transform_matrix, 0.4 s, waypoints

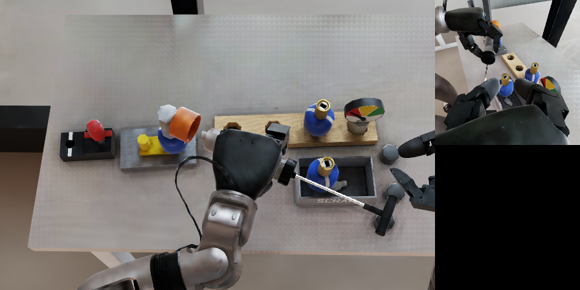R 269 -219 185, 39 82 -42, 90 -43 0, 20, tips -11 69 128, -11 97 125, -47 42 59. L 288 -54 127, 28 -31 -91, 83 -39 39, 34, tips 7 63 125, 9 105 132, 45 42 56. Camera 8 -4 865, 39 4 -92, 2 -100 -3
right matrix: 0.177 0.903 0.391 0.269 0.379 -0.429 0.820 -0.219 0.908 0.003 -0.418 0.185; gripper: 0.020; thumb: -0.011 0.069 0.128; index: -0.011 0.097 0.125; middle: -0.047 0.042 0.059
left matrix: 0.475 0.833 0.283 0.288 0.868 -0.390 -0.309 -0.054 -0.147 0.392 -0.908 0.127; gripper: 0.034; thumb: 0.007 0.063 0.125; index: 0.009 0.105 0.132; middle: 0.045 0.042 0.056

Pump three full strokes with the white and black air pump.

right matrix: 0.177 0.903 0.392 0.269 0.379 -0.430 0.820 -0.219 0.909 0.004 -0.418 0.185; gripper: 0.024
left matrix: 0.495 0.830 0.259 0.289 0.852 -0.405 -0.331 -0.050 -0.170 0.384 -0.908 0.128; gripper: 0.015
